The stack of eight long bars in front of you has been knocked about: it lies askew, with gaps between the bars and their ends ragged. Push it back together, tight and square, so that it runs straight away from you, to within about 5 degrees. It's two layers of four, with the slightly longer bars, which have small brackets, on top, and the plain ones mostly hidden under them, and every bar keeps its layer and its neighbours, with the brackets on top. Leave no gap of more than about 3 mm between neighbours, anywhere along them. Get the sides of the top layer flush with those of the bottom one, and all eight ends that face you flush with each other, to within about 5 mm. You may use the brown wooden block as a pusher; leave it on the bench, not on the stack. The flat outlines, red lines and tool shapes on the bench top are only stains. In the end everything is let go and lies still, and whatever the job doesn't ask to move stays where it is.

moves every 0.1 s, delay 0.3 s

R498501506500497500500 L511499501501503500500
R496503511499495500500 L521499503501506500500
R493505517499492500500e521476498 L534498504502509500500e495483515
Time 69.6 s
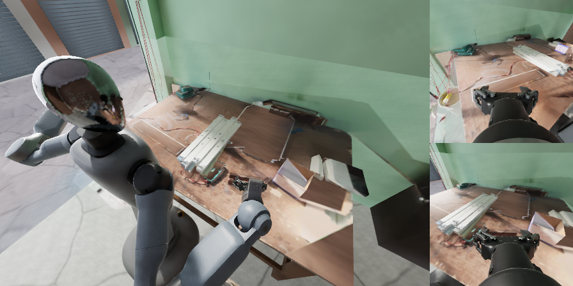C546 R541664354516557581598499482103e461638236 L323669485571559538549497413104e275639368

R492506519499491500500e525470498 L539497504502510500500e494479518
R490510521496490500500 L546501500501512502500
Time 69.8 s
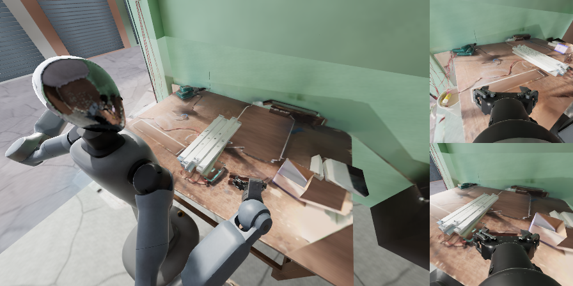C546 R541664355514557581599498484103e463637236 L325669485572559536547497412104e275639369

R489510524496488500500 L552500499502513502500
R486510528496486500500 L559499495502515502500
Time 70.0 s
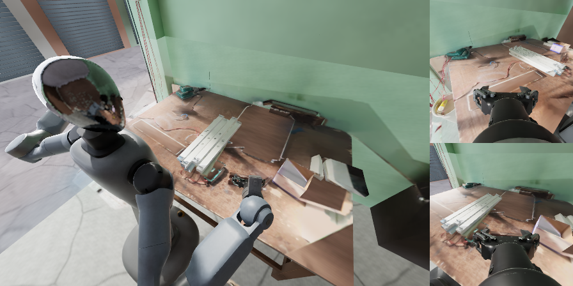C546 R539664359509557581600498490103e467633236 L333668487575558533541499409104e274636373

R485511528496486499500e540479513 L562499493502516502500
R483512529495485499500e542477516 L566500489502516503500e502481538
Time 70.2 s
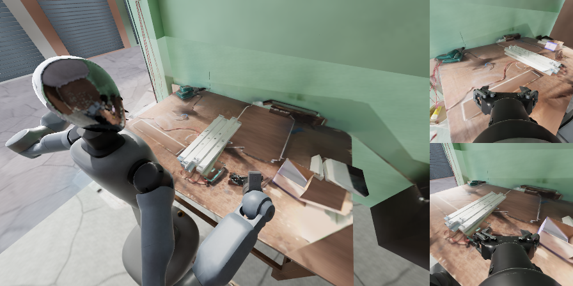C546 R537666364503559580600497498103e473629237 L342668487576559527533500406104e274633378

R482514528494484499500 L567502486501516504500e505479541
R481514529493484498500 L567506480500517505500
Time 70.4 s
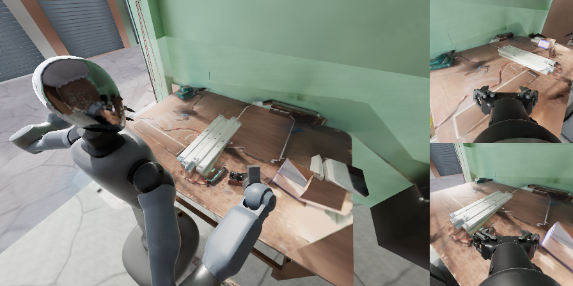C546 R534668370495562579600497508103e481626240 L354668486578560520523502403104e274631384

R480515528493484497500 L566507477500517506500
R478515528492483496500 L564510473500516508500
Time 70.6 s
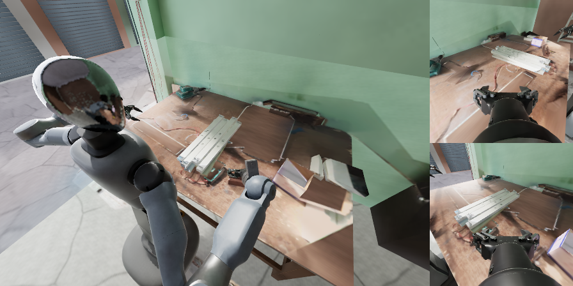C546 R530670376487564575598497520103e490622243 L367668484578561512512504401104e274628392

R479516526491483496500 L563511471501516509500
R479517525491484496500 L558514468501515509500
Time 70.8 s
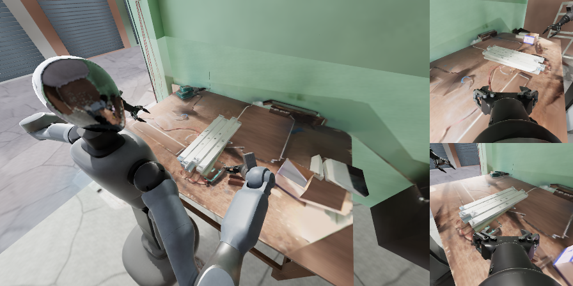C546 R526673382480568570595496531103e499619249 L381669481577564503500504400104e276624401

R481517523491485495500 L555516467501514510500
R481517521490485494500 L548519467501512512500
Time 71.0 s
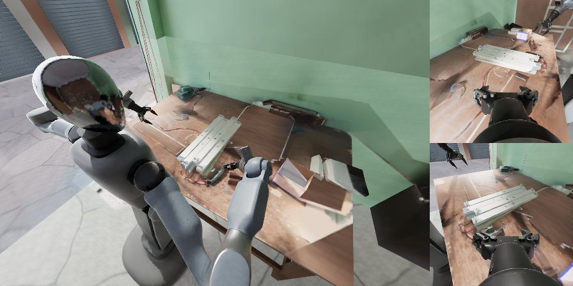C546 R521676387474573563590495543103e508617256 L394671476573569495489505401104e280619411

R482517520490485493500 L545520468501512513500
R484516518491486493500 L538520470502510513500
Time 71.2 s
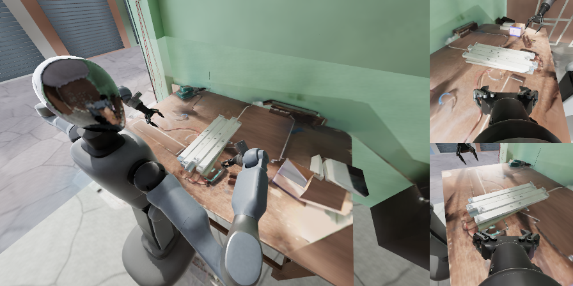C546 R517679393470578555584495553103e515615264 L406674470567573489479505402104e285615421

R486516516491487493500 L534521472503509513500
R488515514491488493500 L528520474504508512500
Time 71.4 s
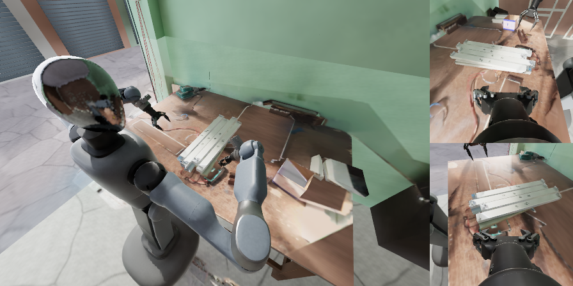C546 R513683397468583546578495563103e522613273 L416677464559579484470503405104e293610431

R489514513491489492500 L524520477504507512500
R492513511492490492500 L519519481504506512500e549469523
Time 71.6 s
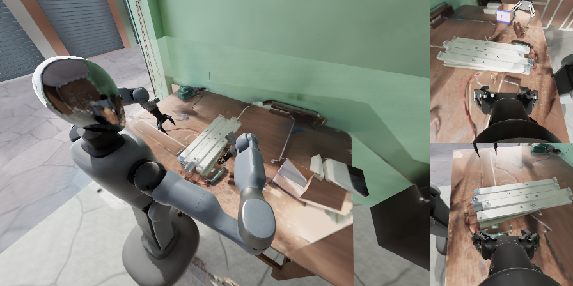C546 R509686400468587537571495571103e527611282 L424682458550585482464502407104e302606440

R493511511493491493500 L517518484504505512500e555452517
R496509509493493494500 L512514492506504511500
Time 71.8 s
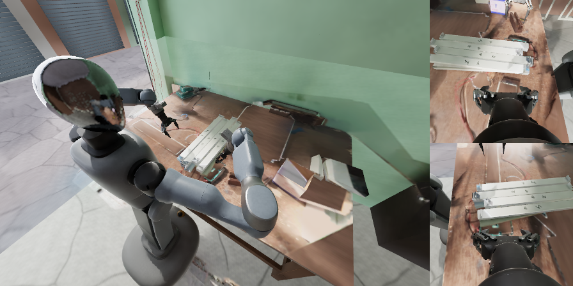C546 R507689403470591529564496577103e531610291 L429686453542589483459501409104e311603446

R496508508494493494500 L509511495506503509500
R498506506495495494500 L506510495505502507500
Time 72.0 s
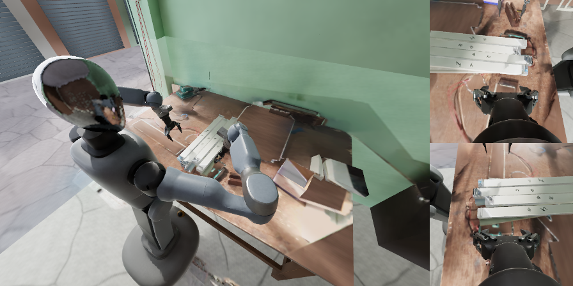C546 R505692405474594522558497581103e533608300 L433690448533593483455499411104e321596451

R498505505496496495500 L505508497504502506500e536471497
R500502503498498498500 L502504499502501504500e521482497
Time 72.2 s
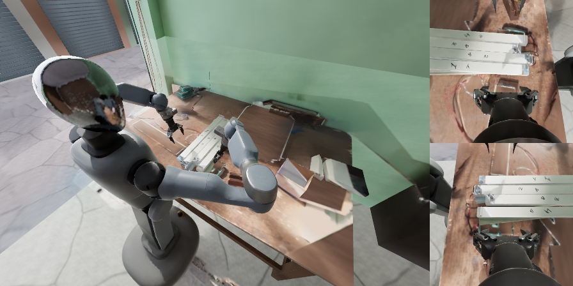C546 R504694407477596516553499585103e534607306 L436693446526595486452500412104e332588453

Re500493504 L501500502
Re499493501 L500500502
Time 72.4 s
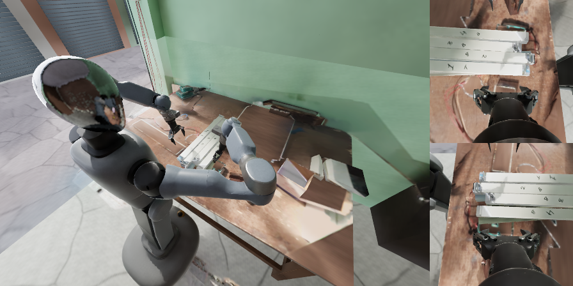C546 R503695408480597512550500586103e535606311 L437695445521597488451500413104e339582453

hold
hold
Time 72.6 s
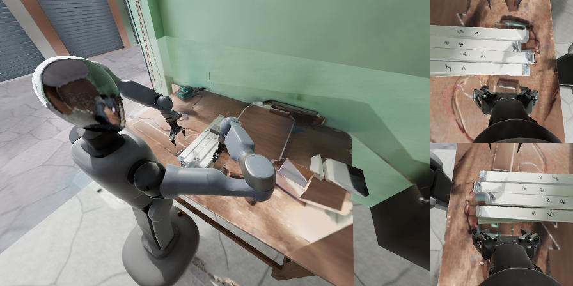C546 R503695408481598510549500587103e535605313 L438695445519598489451500413104e343579453

hold
hold
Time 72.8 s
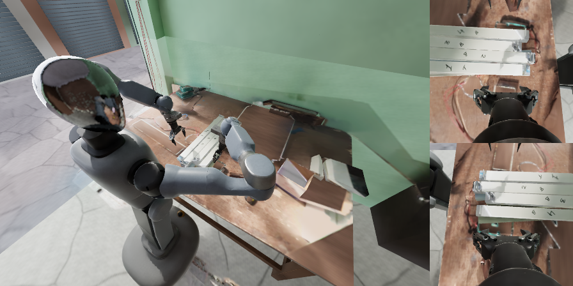C546 R503695408481598510550500587103e535604313 L438695445519598489451500413104e343579453

R500507501 L502507500501499500500
R500515502 L504515499
R500526500 L505525495499498500500e520500503
R501532500 L507531494e526500503
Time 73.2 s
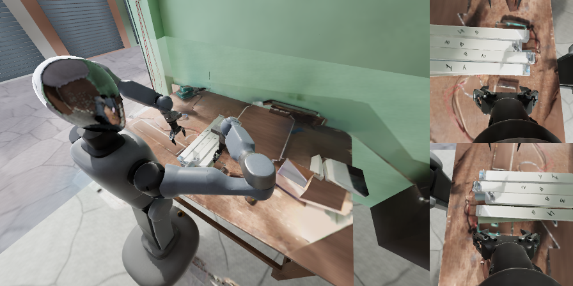C546 R504696409482598511550500587103e535604314 L438696446519598490451500413104e344579453

R499534500 L506533497500499501500
R497533500e501503512 L506532496
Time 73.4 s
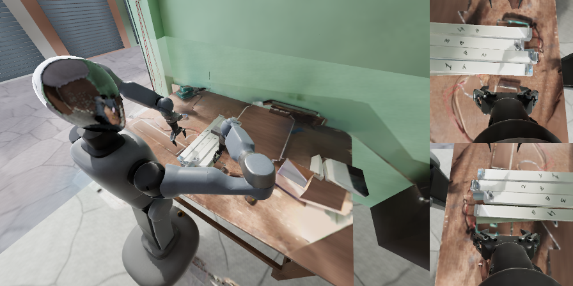C546 R504699409482598511549499587103e535605315 L439699445519598490452501412104e346580454

R493527501e500500513 L507526494e526502502
R492521502 L509520494e528495499
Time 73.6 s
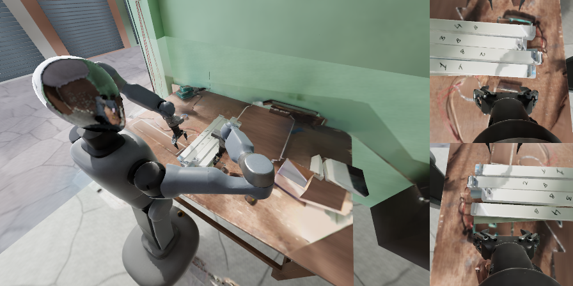C546 R504705410482598511549499587103e535607316 L440706445519598491453501412104e351580455

R489510506 L511510496
R486505506 L513503494
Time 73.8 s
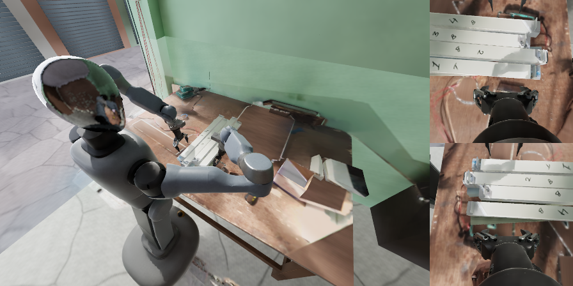C546 R503712410481598511550500587103e535608319 L441712444519598490454500411104e355583456

R484501508 L516500490e526488493
R481500509e498493516 L519499490e532484490
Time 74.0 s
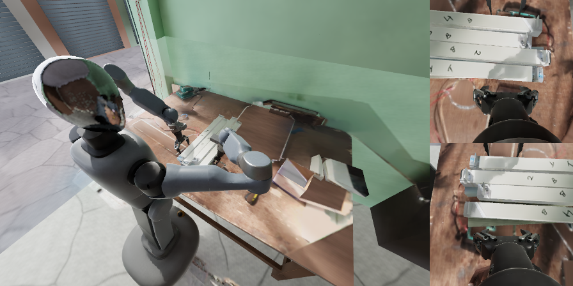C546 R501715411481598511549500587103e535608321 L443715442519598490454500411104e361582456

R482500507e498490516 L516499494
R486499506 L514499495
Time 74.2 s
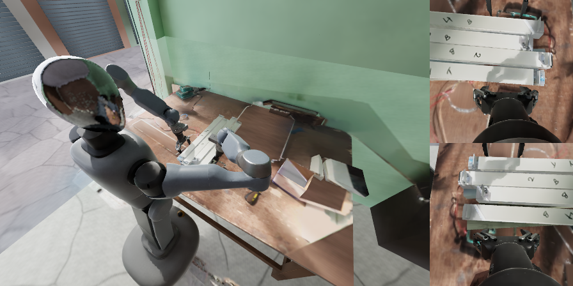C546 R499716413482598511550500587103e535608324 L446716441519598490454500411104e365581455

R489499504 L511499495e518490492
R490499503 L510499495e518487490
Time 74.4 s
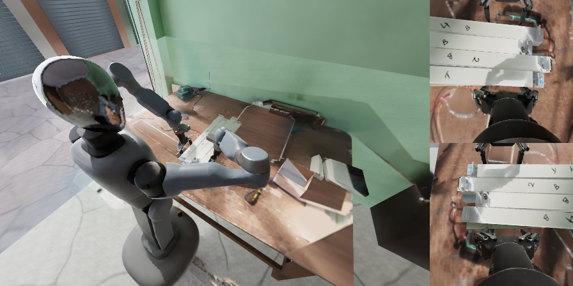C546 R495716414481598511550500586103e535608327 L449716439518598490454500411104e370579453

R488498505501500501500e498490510 L506498500
R486498507e497488513 L504497503500503498500
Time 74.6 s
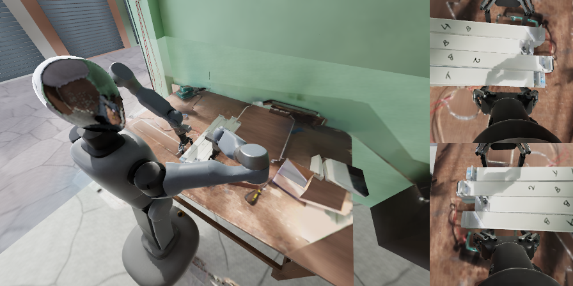C546 R494716415482598510551500586103e534606329 L451716439518598491454500411104e373578453

R485497509501501501500 L502497507499504498500
R484497511501502501500 L502496510499504497500
